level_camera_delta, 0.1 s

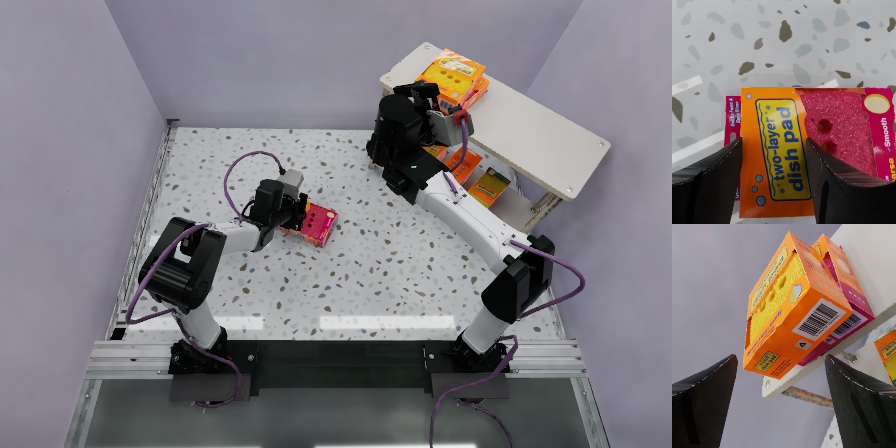R 205 541 584, 70 0 72, 42 81 -41, 71. L -84 912 530, 39 58 71, 91 -11 -41, 52. Camera 962, 3 88 48, 100 -3 0

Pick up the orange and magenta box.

R501500499455498452501 L500475499498501501493
